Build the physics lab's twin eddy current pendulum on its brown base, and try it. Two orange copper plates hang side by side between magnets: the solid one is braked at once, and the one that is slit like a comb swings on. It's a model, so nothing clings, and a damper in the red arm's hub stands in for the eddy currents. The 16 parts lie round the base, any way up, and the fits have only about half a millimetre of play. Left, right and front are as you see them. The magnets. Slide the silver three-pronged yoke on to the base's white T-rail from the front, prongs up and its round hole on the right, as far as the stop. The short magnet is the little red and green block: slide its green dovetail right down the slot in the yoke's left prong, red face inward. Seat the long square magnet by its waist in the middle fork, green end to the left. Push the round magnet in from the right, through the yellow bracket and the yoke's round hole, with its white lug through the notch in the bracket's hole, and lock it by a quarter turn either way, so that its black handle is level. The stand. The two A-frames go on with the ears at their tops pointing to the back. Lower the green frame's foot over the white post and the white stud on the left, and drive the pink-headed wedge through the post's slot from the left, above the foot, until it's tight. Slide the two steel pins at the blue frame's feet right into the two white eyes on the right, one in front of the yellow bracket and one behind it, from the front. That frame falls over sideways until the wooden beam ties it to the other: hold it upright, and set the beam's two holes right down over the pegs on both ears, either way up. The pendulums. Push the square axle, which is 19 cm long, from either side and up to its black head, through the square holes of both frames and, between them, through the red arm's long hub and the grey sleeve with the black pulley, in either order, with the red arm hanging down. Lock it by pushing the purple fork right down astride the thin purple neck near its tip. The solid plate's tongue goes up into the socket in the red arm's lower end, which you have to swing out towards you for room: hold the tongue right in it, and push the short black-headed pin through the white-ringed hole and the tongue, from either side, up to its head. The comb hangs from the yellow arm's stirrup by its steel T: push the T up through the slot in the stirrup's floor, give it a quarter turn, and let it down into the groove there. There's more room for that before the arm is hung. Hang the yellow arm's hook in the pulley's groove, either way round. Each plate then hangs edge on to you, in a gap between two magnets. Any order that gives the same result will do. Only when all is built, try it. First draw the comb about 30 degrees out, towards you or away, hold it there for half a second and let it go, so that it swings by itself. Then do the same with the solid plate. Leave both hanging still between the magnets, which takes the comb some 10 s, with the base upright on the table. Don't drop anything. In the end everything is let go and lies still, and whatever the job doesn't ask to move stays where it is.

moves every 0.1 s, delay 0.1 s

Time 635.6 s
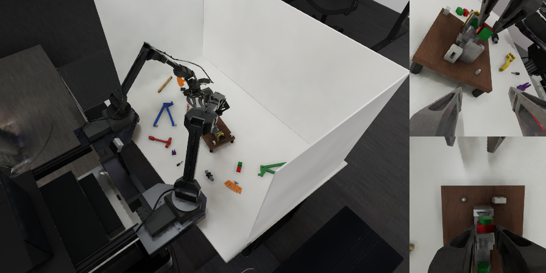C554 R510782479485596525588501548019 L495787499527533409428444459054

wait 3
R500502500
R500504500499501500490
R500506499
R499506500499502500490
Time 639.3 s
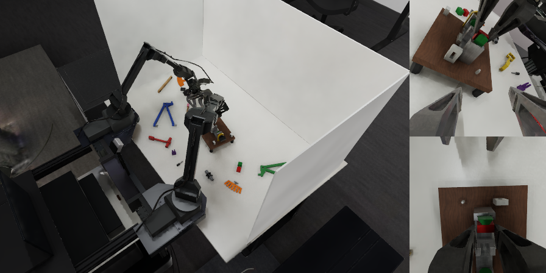C554 R509785480487596525589500546019 L495787499527533409428444459054

R500502499
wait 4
R500504499
R500507500499499500490
R501506500
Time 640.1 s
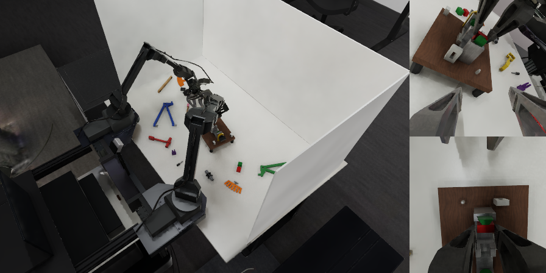C554 R509786480487596525589501546019 L495787499527533409428444459054

R502505500
R501506500499500499490
R502505500
R502506501
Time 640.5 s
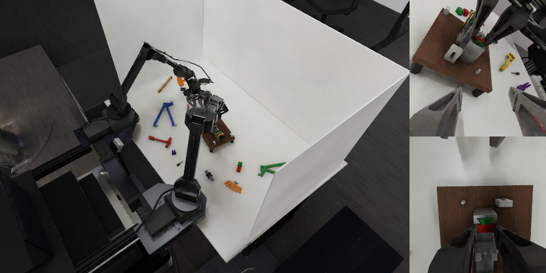C554 R509789480487596524588501547019 L495787499527533409428444459054

R502507501
R502505501
R503502501
R503501500
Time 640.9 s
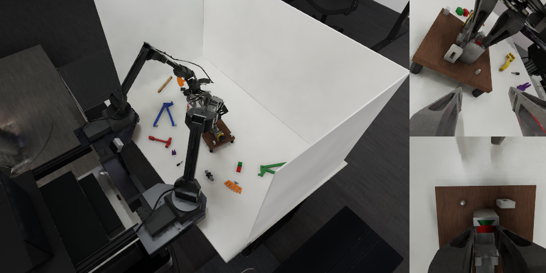C554 R509790480487596523588501547019 L495787499527533409428444459054

R503501500
R503501500
R502501501
R502501501
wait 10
R501501501500500500514
R501501501500500500510
R501500501500500500508
R501496503
R501495503
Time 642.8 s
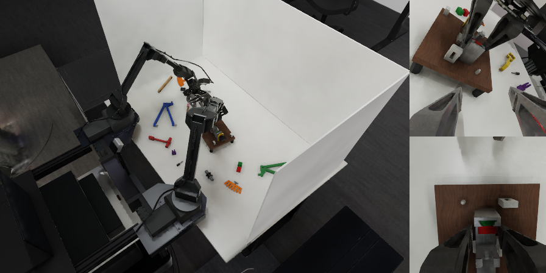C554 R509792479487597522588501547028 L495787499527533409428444459054

R501495502
R501496502
R501497502
R501497502
R500497501
R500497501
R500497501
R500497501
R500498501
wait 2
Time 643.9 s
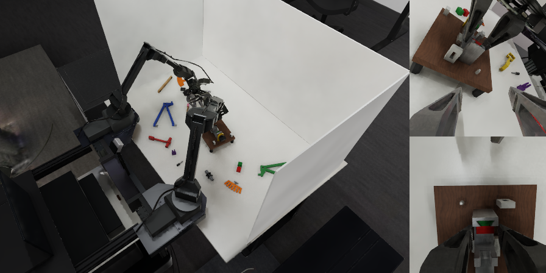C554 R509791480487597522588501547028 L495787499527533409428444459054

hold
R501493498
R502487497
R503476493
R504468490
R510475482498504500509
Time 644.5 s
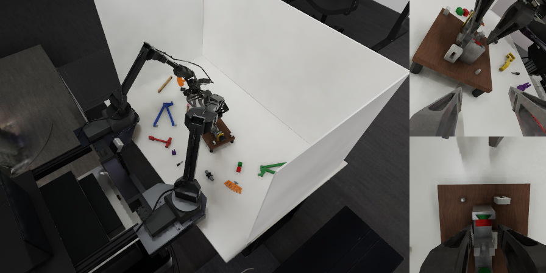C554 R510785479487596523588500547028 L495787499527533409428444459054

R515487475496507500509
R522497459494512501505
R527501447492515501500
R531507438490518501500
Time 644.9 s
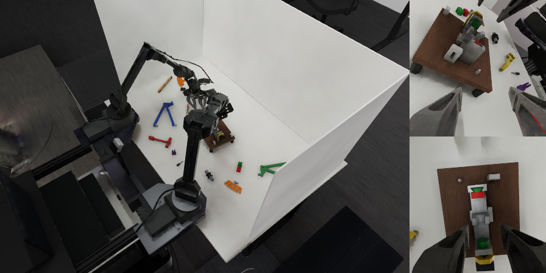C554 R515778470489597522592502538037 L495787499527533409428444459054

R532512435489520501500
R531520436489521501500
R531525437489523501500
R529531437490523501500
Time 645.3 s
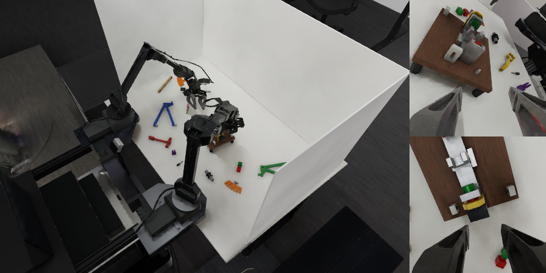C554 R528781450494599514599504514037 L495787499527533409428444459054

R527533438490523501500
R523534440491521500500
R521535441491520499500
R517530451492515499500
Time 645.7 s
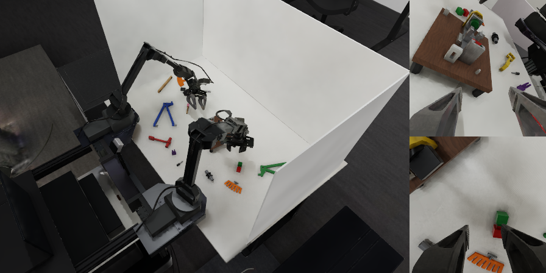C554 R538789430498600507599503485037 L495787499527533409428444459054

R513527459493511499500
R505519475495506500500
R498515485496502502500
R494512491497500503500
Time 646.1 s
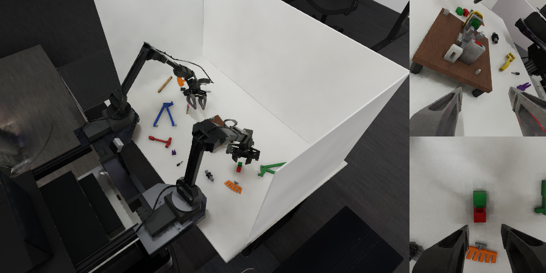C554 R545794420502600503596499472037 L495787499527533409428444459054

R493511492497500503500
R493510493497500503500
R493511493497500503500
R494508494497499502500
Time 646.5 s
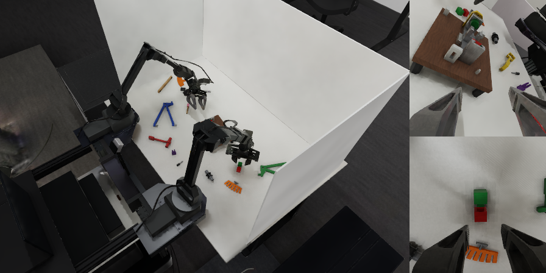C554 R544795419501600502596499472037 L495787499527533409428444459054

R497504497
R498502499
hold
hold
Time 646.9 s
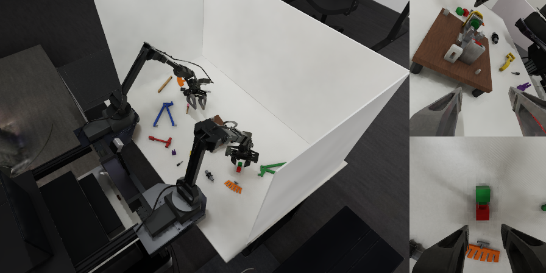C554 R543797418500600500596500472037 L495787499527533409428444459054

hold
R500509499
R500515499
R500518500
R500515500
R500512501
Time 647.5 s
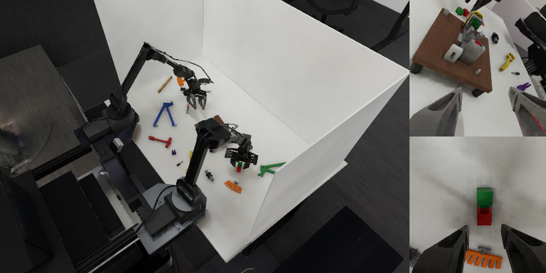C554 R543801418500600500596500473037 L495787499527533409428444459054

R500509500
R500509500
R501509500
R501508501
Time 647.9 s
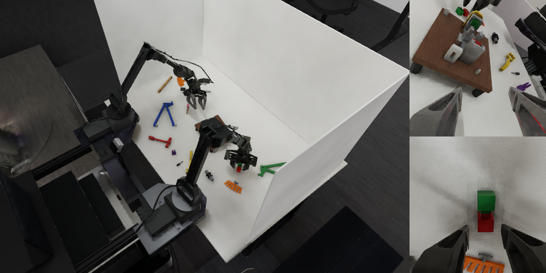C554 R543805418500600500596500473037 L495787499527533409428444459054

R500507501
R501504501
hold
hold
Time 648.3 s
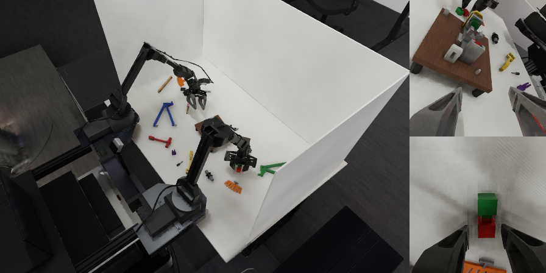C554 R543807418500600500596500473037 L495787499527533409428444459054

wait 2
R501500500
R501500499
R501500499500500500462
R500500498500500500462
R500500498500500500476
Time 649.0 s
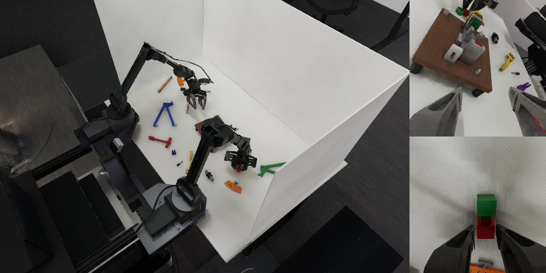C554 R543807418500600500596500473022 L495787499527533409428444459054

R501499499500500500481
R501499500500500500481
R500499499500500500481
R500493499
R501487499
R501475501
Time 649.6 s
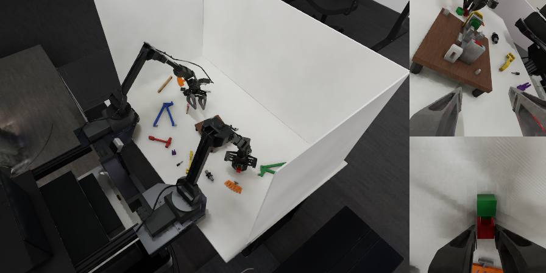C554 R543807417499600499596500472019 L495787499527533409428444459054

R500466502
R500474503
R501486503
R502494504
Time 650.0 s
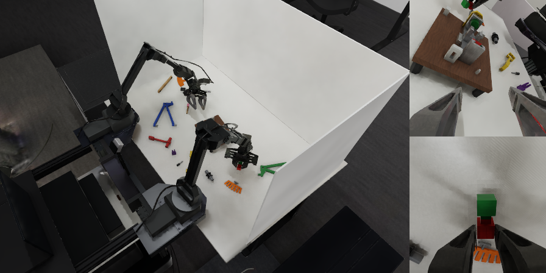C554 R543799417499600499596501472019 L495787499527533409428444459054

R501496505
R502496505
R502496504
R502496504
R502497503
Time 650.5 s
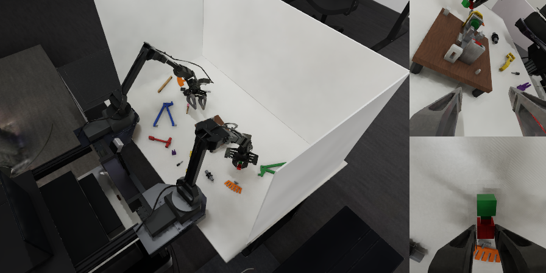C554 R543799417499600499596501472019 L495787499527533409428444459054

R502498503
R501499502
hold
hold
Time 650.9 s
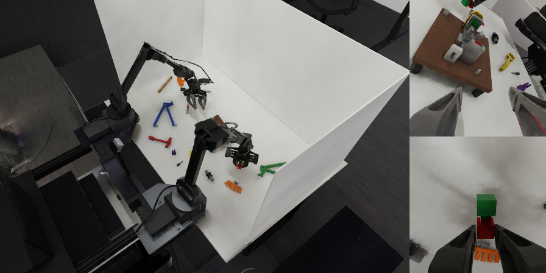C554 R543798417500600500596500472019 L495787499527533409428444459054

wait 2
R496494507500496500490
R492487513499493501490
R486478525499488501490
R483472533499484501490
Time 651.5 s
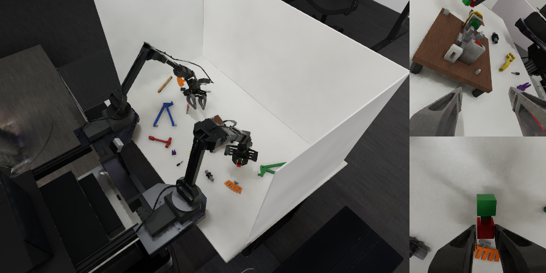C554 R542795420499600499597501477019 L495787499527533409428444459054

R480468541501481501490
R478467544501480501490
R480471541502482501490
R481476538502485501490
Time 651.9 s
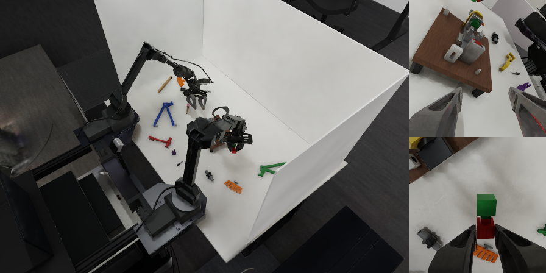C554 R535785434498600499600502500019 L495787499527533409428444459054

R483480534502487501490
R482485534501487501490
R479490534500485500490
R477495533499486501490
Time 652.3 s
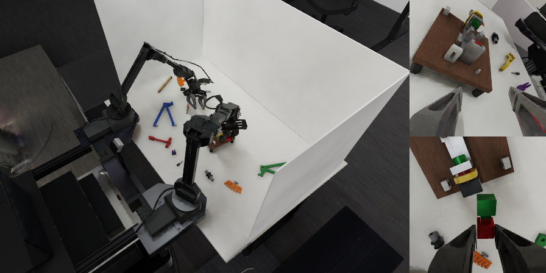C554 R529777446498600501598502518019 L495787499527533409428444459054

R477501533499485500490
R478506531498485500490
R480509528498487499490
R486508520498491499490
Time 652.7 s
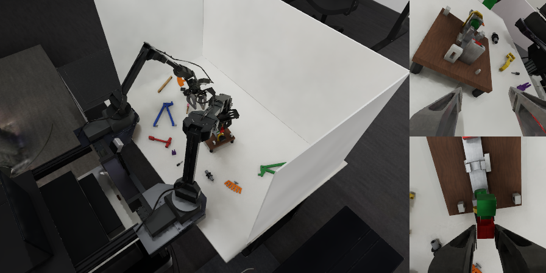C554 R521776457498600500594502535019 L495787499527533409428444459054

R490508517499493499490
R494509515499494499490
R494509514499494499490
R495509512499495499490
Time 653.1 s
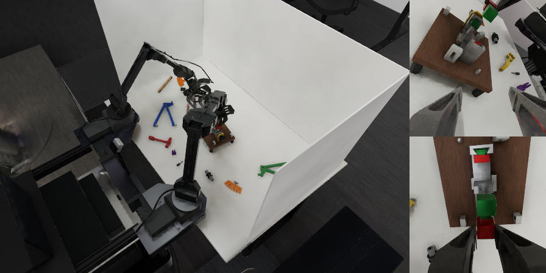C554 R517778464499600500590501544019 L495787499527533409428444459054

R496507510499496499490
R498505507
R498507504
R499509503500499500490
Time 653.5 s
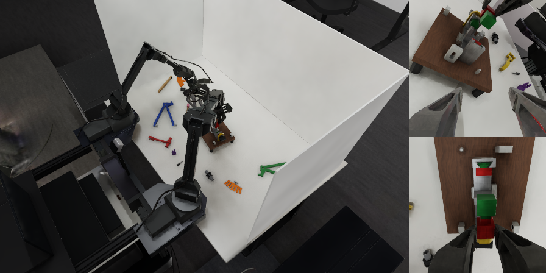C554 R516780467500600499588500547019 L495787499527533409428444459054

R499511503
R499511503500499500490
R499509501
R499506500
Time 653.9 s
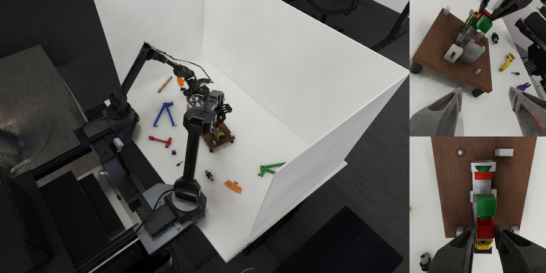C554 R516782468501600500588500548019 L495787499527533409428444459054

R499505500
R499505499
R499504499
R499503499
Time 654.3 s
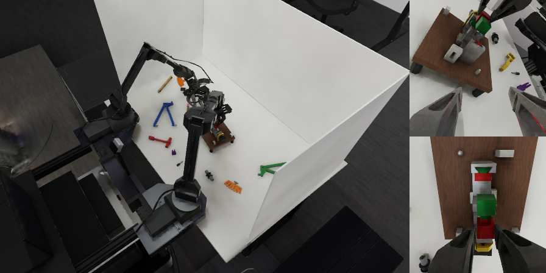C554 R516783468501600500588500548019 L495787499527533409428444459054

R499502499
R500502499
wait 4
R499502499
R499503500
R499505499501500501490
R498505499
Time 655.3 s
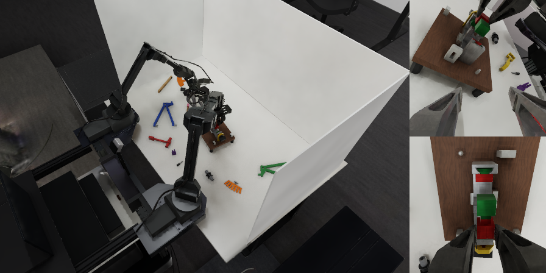C554 R516784468500600499587500549019 L495787499527533409428444459054

R499504499
R500502499
hold
hold
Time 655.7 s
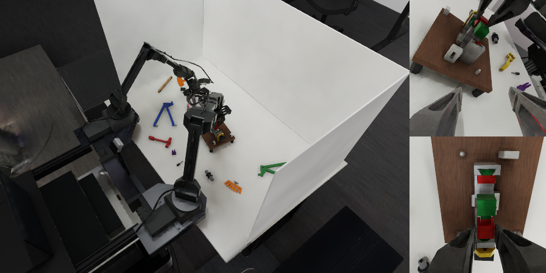C554 R515785467500600500587500549019 L495787499527533409428444459054

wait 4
R502499500499500499490
hold
hold
R501498502
R501498502
R501498502
R501498502
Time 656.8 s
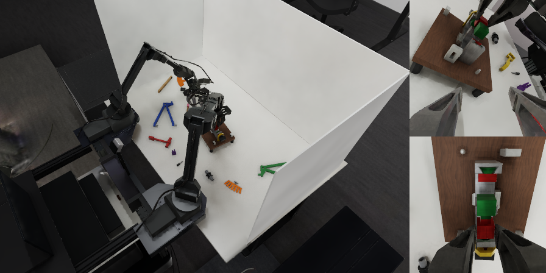C554 R515785467500600499587500549020 L495787499527533409428444459054

hold
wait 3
R499501500
R499501501501501500490
R499502501
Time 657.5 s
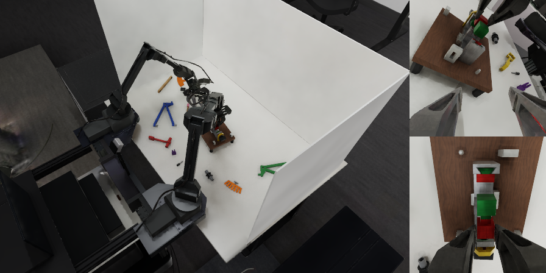C554 R516785467501600499587500549020 L495787499527533409428444459054

R499503500
R499505499
R498506498
R498507497
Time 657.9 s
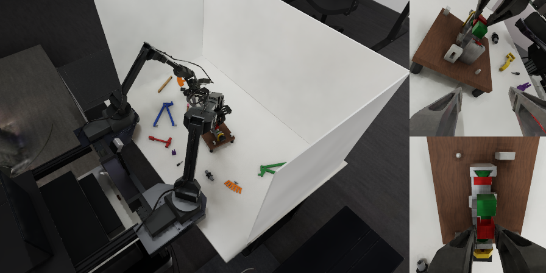C554 R516785468501600501588499548020 L495787499527533409428444459054

R498508496
R498507496
R498506496
R498506495
R498506495
R498507495
R498506496
R498506496
R498507495
R498507495
R498506495
R498506496
R498506496
R498506496
R498507495
R498501495498500501490
R498495495
R498496495
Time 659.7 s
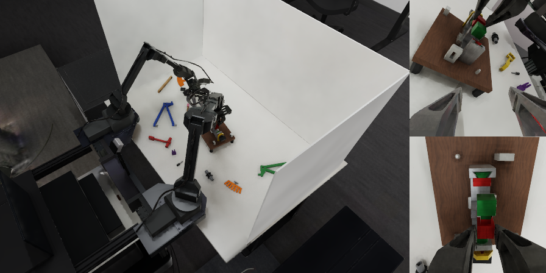C554 R516786468501600501588499548020 L495787499527533409428444459054

R499496498
R499497500
R499497500
R500497500
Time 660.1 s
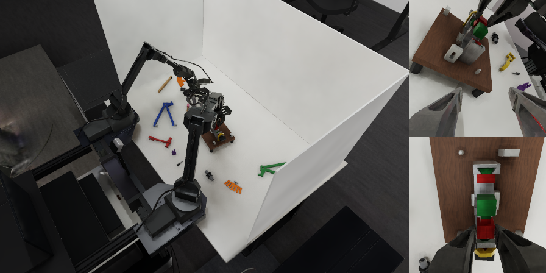C554 R515785467500600499588500548020 L495787499527533409428444459054

R500497500
R500497500
R500497500
R500497500
R499498500
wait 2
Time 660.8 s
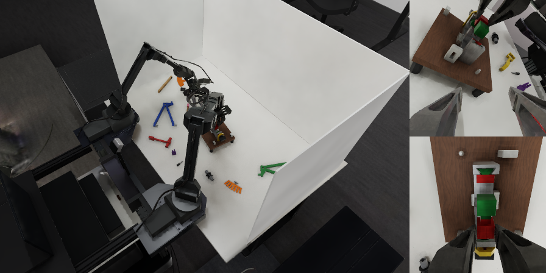C554 R515785467500600499588500548020 L495787499527533409428444459054

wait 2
R500502500
R500502501500499501490
R500503500
R501503500501500500490
R501503499500500499490
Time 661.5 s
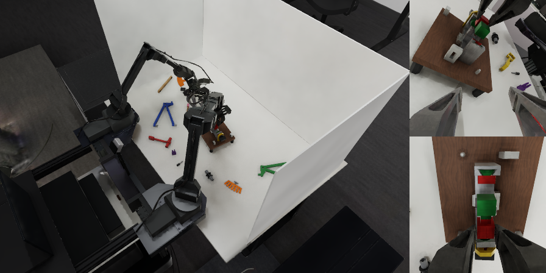C554 R515785468500600500587500549020 L495787499527533409428444459054

R500503499
R500502499
R499502500
R499503500
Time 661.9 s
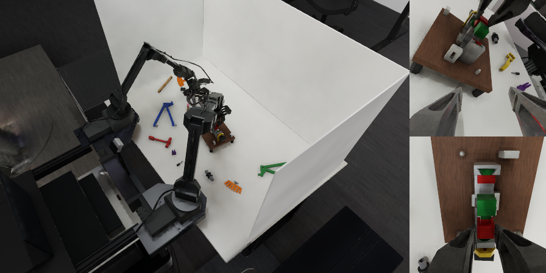C554 R515785467500600500587500549020 L495787499527533409428444459054

R499503501499501501490
R500504501499500501490
R502503501500499501490
R503504501501499499490
R502504500
R500504498499501499490
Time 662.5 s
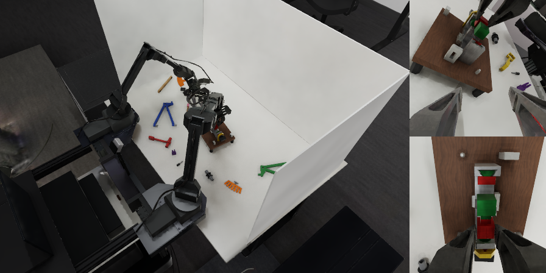C554 R515785468500600501587500549020 L495787499527533409428444459054

R499504498
R499504499
R499504500498499501490
R499504500
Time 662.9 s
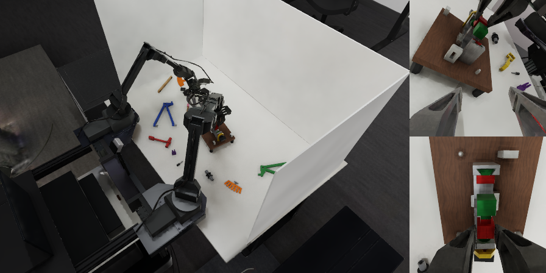C554 R515786467500600500587499548020 L495787499527533409428444459054

R500504501499500500490
R501505501
R501505501
R501504501
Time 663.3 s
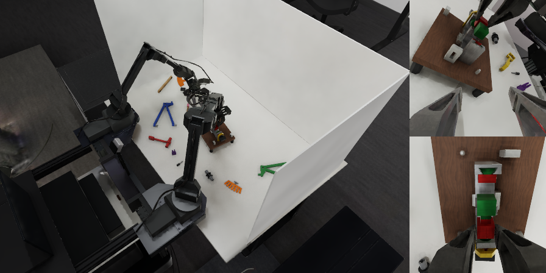C554 R515785467500600500587500549020 L495787499527533409428444459054

R501504501
R501504501
R500504500
R500503500
R500502499
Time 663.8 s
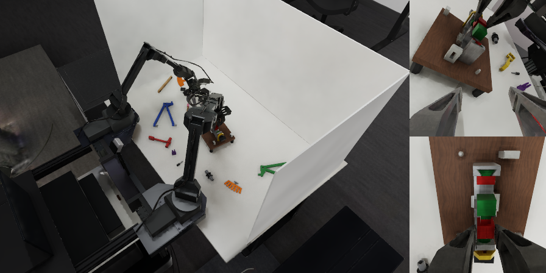C554 R515786468500600500587500549020 L495787499527533409428444459054

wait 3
R500499500
R500498500
R499498500499500499490
hold
R500499500
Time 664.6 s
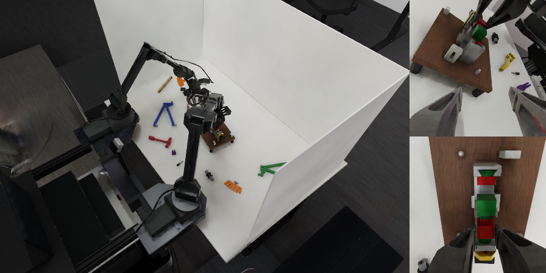C554 R515786468501600499587500549020 L495787499527533409428444459054

R501500501
R501501501500499501490
R502501501501500501490
hold
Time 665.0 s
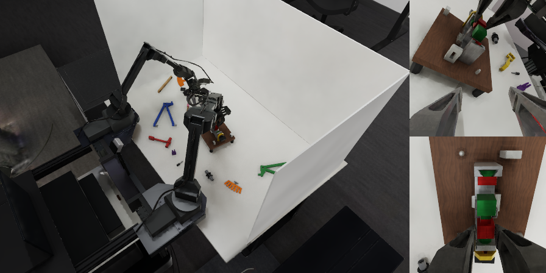C554 R515786467501600499587500549020 L495787499527533409428444459054

hold
R499501501
R499501500500499499490
hold
